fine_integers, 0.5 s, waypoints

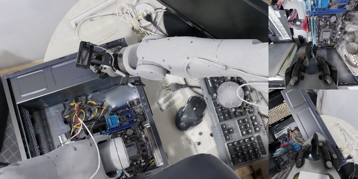R 547 16 207, 42 61 -67, 82 -57 0, 0. L 282 77 115, 5 -1 -100, -13 -99 0, 1. Camera 204 38 1277, 20 -10 -97, -43 -90 0
54748,1647,20698,-22767,-11870,-10118,0,28177,7711,11544,31260,-2080,840,72

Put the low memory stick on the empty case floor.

54760,1613,20697,-22757,-11860,-10130,0,32722,15723,12429,32043,-1133,729,0
